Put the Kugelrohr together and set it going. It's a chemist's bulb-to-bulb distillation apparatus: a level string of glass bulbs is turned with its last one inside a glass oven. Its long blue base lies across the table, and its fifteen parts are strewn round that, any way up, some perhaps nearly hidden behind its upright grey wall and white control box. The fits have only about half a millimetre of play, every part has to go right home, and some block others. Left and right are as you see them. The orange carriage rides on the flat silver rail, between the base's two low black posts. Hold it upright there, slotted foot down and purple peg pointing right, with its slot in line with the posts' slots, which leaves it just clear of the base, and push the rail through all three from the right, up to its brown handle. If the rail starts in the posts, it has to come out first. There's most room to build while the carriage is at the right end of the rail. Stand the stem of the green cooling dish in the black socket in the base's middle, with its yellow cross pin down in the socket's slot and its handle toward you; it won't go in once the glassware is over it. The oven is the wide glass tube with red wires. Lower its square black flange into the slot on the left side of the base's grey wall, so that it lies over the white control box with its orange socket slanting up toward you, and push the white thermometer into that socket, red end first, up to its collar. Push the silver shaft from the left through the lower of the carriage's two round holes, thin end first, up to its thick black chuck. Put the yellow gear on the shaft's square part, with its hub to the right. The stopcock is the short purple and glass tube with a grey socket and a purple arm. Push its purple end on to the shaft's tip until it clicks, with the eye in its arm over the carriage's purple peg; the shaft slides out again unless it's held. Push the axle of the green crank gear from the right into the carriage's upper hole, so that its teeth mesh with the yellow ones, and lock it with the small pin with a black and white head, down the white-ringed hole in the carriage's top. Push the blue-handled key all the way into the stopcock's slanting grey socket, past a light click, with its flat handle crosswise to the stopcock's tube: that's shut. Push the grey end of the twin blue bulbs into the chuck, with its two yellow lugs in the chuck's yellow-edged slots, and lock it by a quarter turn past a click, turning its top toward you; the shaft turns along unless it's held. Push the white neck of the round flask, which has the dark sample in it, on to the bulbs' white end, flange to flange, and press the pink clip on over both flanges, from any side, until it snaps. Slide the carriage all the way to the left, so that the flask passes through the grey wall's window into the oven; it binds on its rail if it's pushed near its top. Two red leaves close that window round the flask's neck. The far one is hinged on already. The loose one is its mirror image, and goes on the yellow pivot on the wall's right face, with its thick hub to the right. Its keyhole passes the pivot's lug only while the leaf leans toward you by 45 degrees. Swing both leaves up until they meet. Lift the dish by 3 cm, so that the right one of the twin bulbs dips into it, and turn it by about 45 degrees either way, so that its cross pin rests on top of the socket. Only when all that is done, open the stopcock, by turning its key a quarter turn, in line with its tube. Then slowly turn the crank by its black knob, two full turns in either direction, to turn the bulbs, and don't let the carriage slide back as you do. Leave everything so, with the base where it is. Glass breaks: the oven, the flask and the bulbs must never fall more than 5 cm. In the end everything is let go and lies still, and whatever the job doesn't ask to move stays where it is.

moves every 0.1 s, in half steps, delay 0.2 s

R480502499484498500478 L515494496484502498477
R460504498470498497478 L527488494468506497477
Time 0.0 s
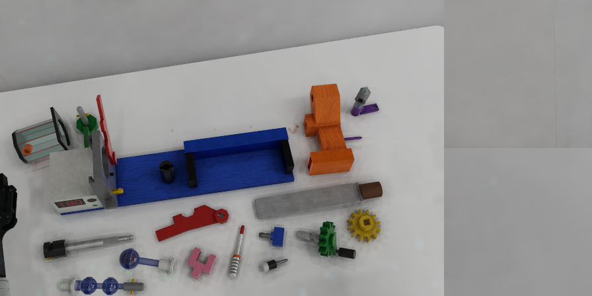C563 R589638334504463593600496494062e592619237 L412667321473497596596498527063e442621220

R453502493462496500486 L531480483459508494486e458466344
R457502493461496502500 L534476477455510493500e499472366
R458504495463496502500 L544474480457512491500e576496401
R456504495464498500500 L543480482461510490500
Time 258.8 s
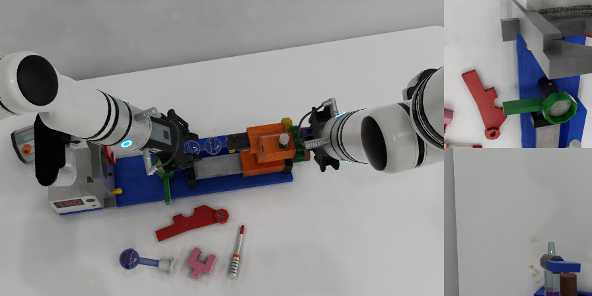C563 R535666337494589546514547413021e541542284 L491671335547585524486481597026e434581270

R501514492 L504498501
R499516492
R499512492498500500479
R501508494498500500479
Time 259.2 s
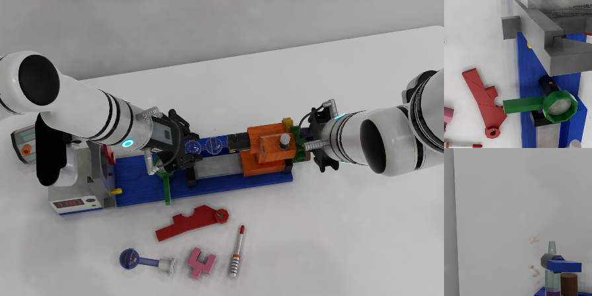C563 R535667337494588546514547413022e541542284 L491671335547585524485481597026e435581270

R501504494498500500487
R501504494498500500487
R501504494498500500487
R501504494
R501504496
R501504496
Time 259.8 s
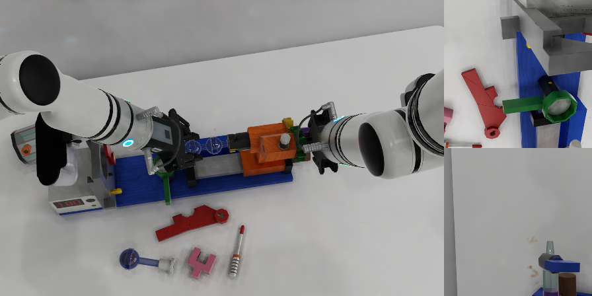C563 R535668337494588546514547413014e541543284 L491671335547585524486481597026e435581270

hold
L502500500512500502490
L502500500526500504490
L500498500532502503490
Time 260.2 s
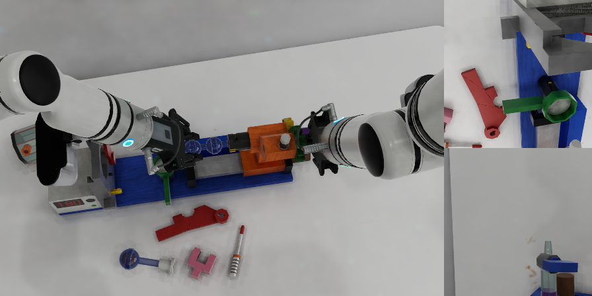C563 R535669336494589546514546412014e541543284 L491671335546585525486479597026e433580269

L500498500532502503490
L502498502532502503490
L502496502534504503490
L502496502536504506490
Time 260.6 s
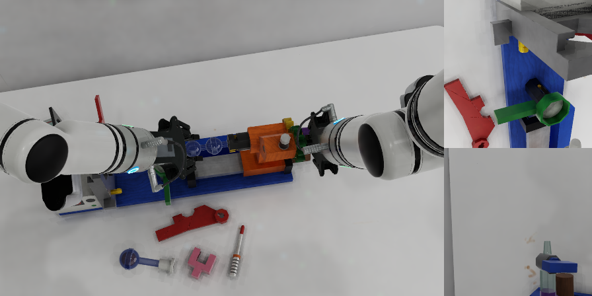C563 R535669336494589546514546412014e541543284 L491672336544579543486459590026e425580264

L502496502536504506490
L500502498534502503490
L501504496532500503490
L501504496530498503490
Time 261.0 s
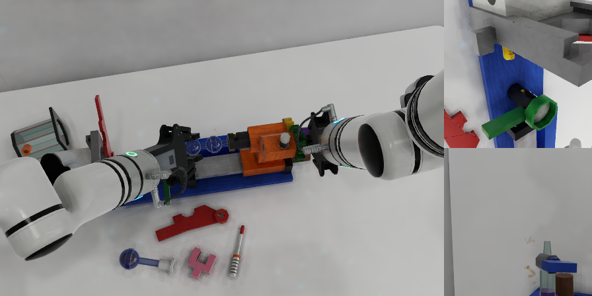C563 R535669336494589546514546412014e541543284 L491671336542568560490438578026e421590255

L503502496530500503490
L503502496530500503490
L503504496532498501490e562576402
L503504496518498499490e544548436
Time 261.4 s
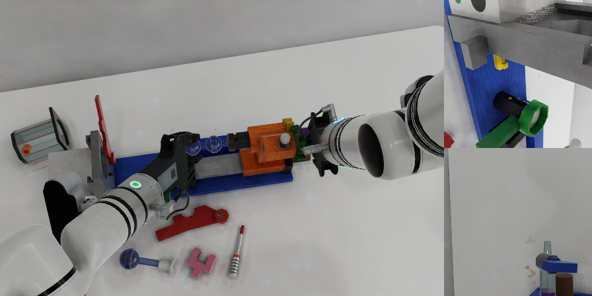C563 R535669336494589545514546412014e541543284 L491671336540554574493422562026e424607238

L505506495501496494490
L502500498
hold
L502500500500500500514
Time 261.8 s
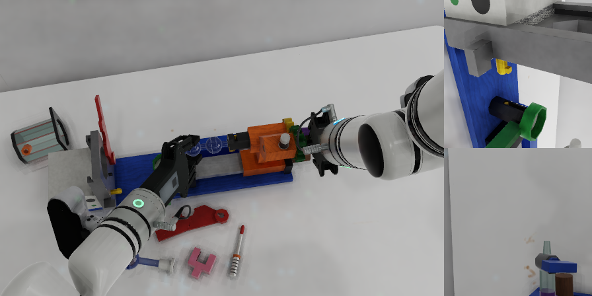C563 R535669336494589545514546412014e541543284 L491671336539546580492415553026e431615227

L502500500500500500511
L502500500484500498508
L496504499470500497500
L489498506468500499500e462446573
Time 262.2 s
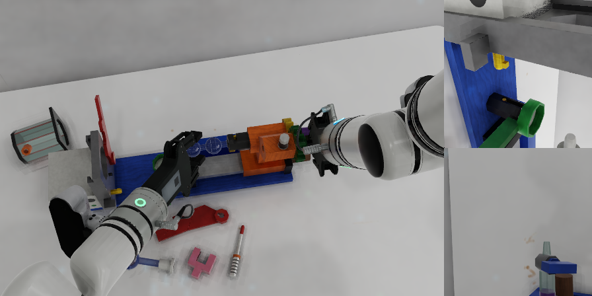C563 R535669336494589545514546412014e541543284 L492671336540547579491417555035e430614229

L487500506465500501500e472440575
L493500503464500496500
L491498505466500499500
L485498508465498501500
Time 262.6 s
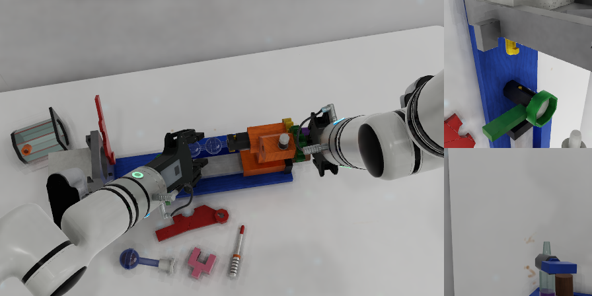C563 R535669336494589545514546412014e541543284 L493671335543563564488433574035e424603244

L489496506466500499500
L491496507466500497500
L493498507464496496500
L497498504464496494500
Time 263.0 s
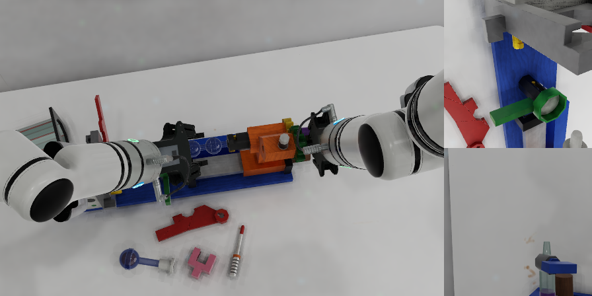C563 R535669336494589545514546412014e541543284 L492671335545577546488454588035e424589259

L504498499464500494500
L503502494478500497465
L507500497492498499465
L503500496498500500474
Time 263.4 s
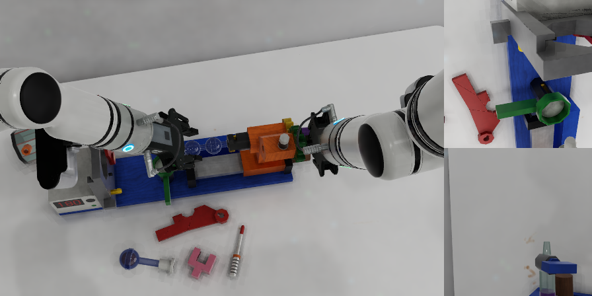C563 R535669336494589545514546412014e541543284 L491671336546584529487474596035e432585267

L503500496498500500474
L503500496498500500474
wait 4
L502500498514500500490
L502500500528500502490
L500498500534502503490
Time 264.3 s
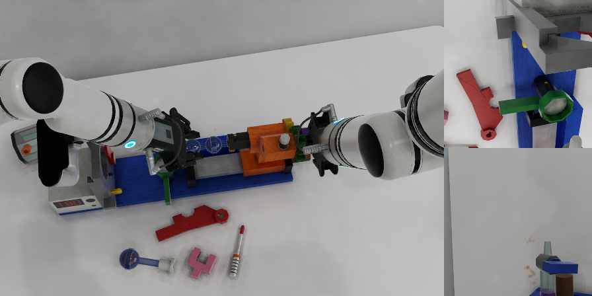C563 R535669336494589546514546412014e541543284 L491671336546584528486476596026e433584267

L500498502534502505490
L500498502534502505490
L502496502536504504490
L502496502536504504490
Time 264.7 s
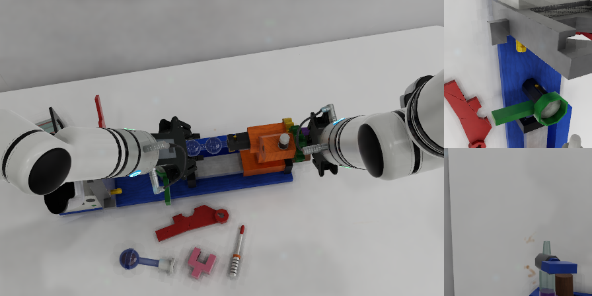C563 R535669336494589545514546412014e541543284 L491671336543578546486456589026e424587260

L500498500536502506490
L500500500534502505490
L500500498532500503490
L500500498534500503490
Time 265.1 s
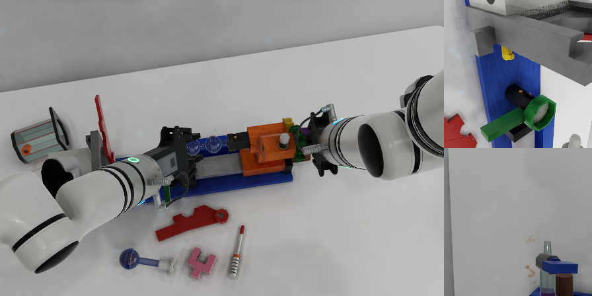C563 R535669336494589545514546412014e541543284 L491671336541566563490435575026e422598249

L502502498534500503490
L502502498532500503490
L503502496532500503490e564556417
L503500496532500503490e570548426
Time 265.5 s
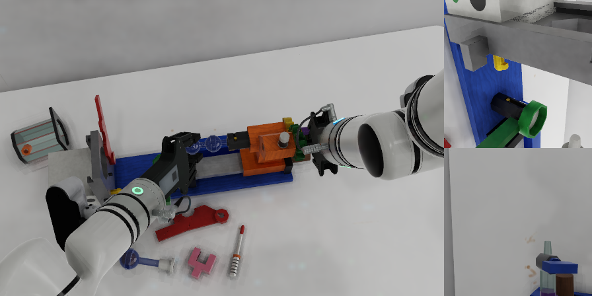C563 R535669336494589546514546412014e541543284 L491671337539550577492419558026e428612232

L503502496531498499490
L503502496531498499490
L503500496532500503490
L502500498518500501490
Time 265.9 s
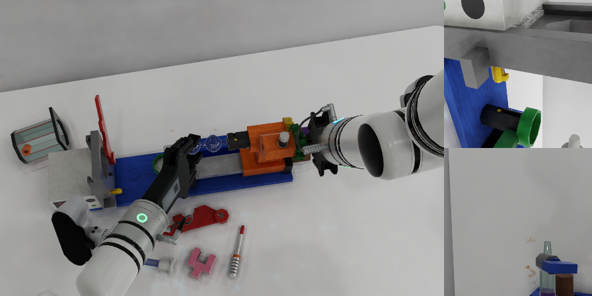C563 R535669336494589546514546412014e541543284 L491671337539532586495407537026e440620220

hold
hold
hold
hold
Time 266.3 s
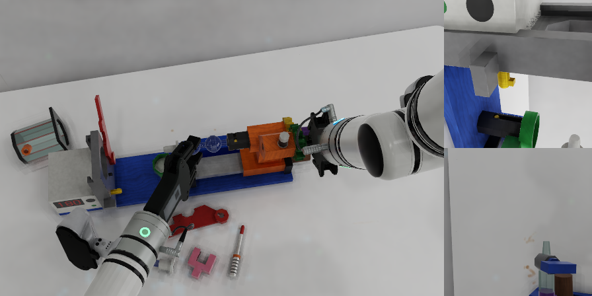C563 R535669336494589545514546412014e541543284 L491671337538523590495404527026e446622219

R500498500500500500514 L502498500502500502514
R500500500500500500513 L500500500502500502512
R501488494500500500510 L490494472500500502510
R502474488 L474490445
R499478492 L473498455
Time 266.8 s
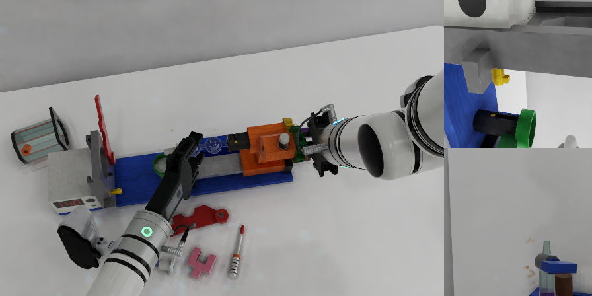C563 R535669335494589545514546412025e541543284 L492670336538522590496403525036e445622218

R500468488 L474510461485496508485
R501452478 L482512457470496511485e477488456
R500464488 L482512459465494515490
R498488500 L484516463463496515500
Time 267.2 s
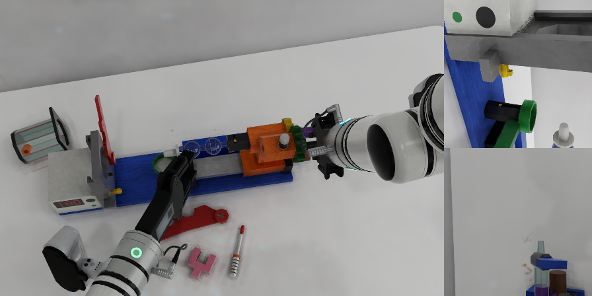C563 R536663332494589545515545412025e541538282 L489668327537529588499405532028e442621209

L485516465465496515500e541510486
L487514470465496517500e557518495
L503514466463492506500
L499508469466496513500
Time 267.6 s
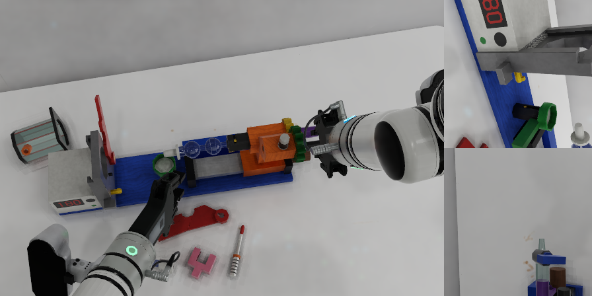C563 R536660332494589546515546412025e541534281 L485671320529555579509417555023e443620206

L494508471466496513500
L496506473468498513500e488500577
L496506473468498513500e478492590
L490506472467500517500
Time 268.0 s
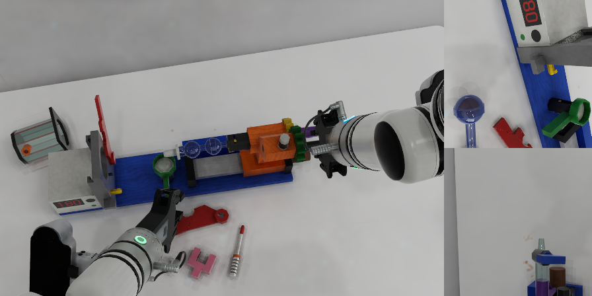C563 R535660331494589545514546412025e541534281 L485674313521575562511435575023e449623214

L492508472465498517500
L499508469465498515500e502476593
L501506470466500513500e496468590
L488506474467502515500
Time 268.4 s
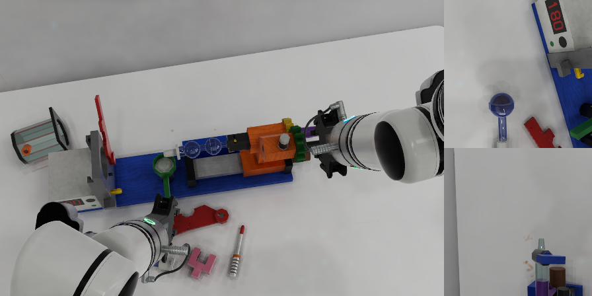C563 R535660331494589545514546412025e541534281 L483676307511590542514457589023e448620232

L492502485482500509500
L499502484483500507500e495474546
L495506477476498508500e493466556
L490502486480500511500
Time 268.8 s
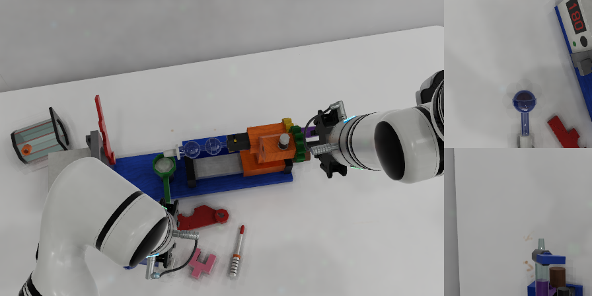C563 R535660331494589545514546412025e541534281 L483677302504597524516475596023e449615245

L493502491489500506500
L496502489489498504500
L497504483483498505500e497472534
L499504484483500507500e498464540
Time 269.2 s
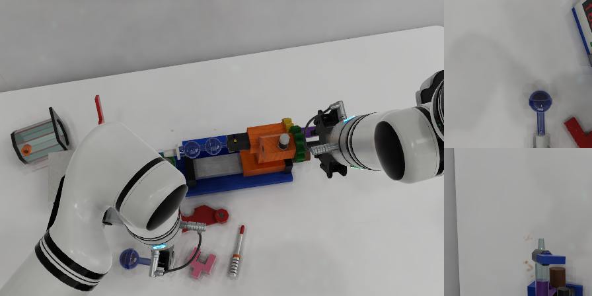C563 R535660331494589545514546412025e541534281 L481678299499599513516487598023e450610253

L491500491485500508500
L493500493489498504500
L497500495
L499500496e493494505
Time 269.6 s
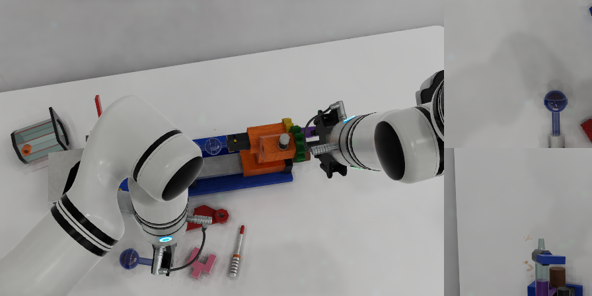C563 R535660331494589545514546412025e541534281 L481678297494600502515499599023e450605259

Le493494505
hold
hold
hold
